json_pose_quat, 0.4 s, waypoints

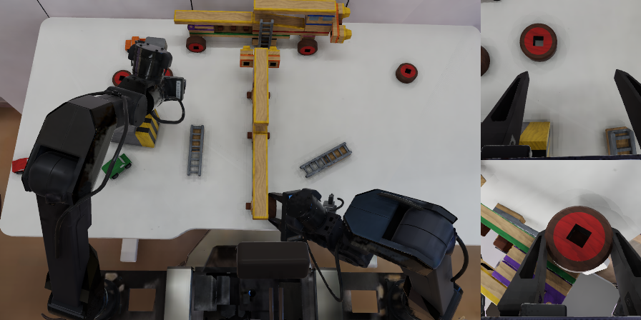R 197 -40 39, 43 54 -72, -86 1 -50, 51. L 475 199 107, 64 -10 -76, -12 -99 3, 75. Camera -1 33 954, 32 0 -95, 0 -100 0
{"right": {"position": [0.197, -0.040, 0.039], "rotation": [0.371, -0.703, 0.607, 0.014], "gripper": 0.051}, "left": {"position": [0.475, 0.199, 0.107], "rotation": [0.032, 0.937, -0.051, 0.343], "gripper": 0.075}}

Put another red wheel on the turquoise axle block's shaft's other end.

{"right": {"position": [0.197, -0.041, 0.039], "gripper": 0.010}, "left": {"position": [0.525, 0.223, 0.096], "rotation": [-0.023, 0.930, 0.064, 0.362], "gripper": 0.076}}
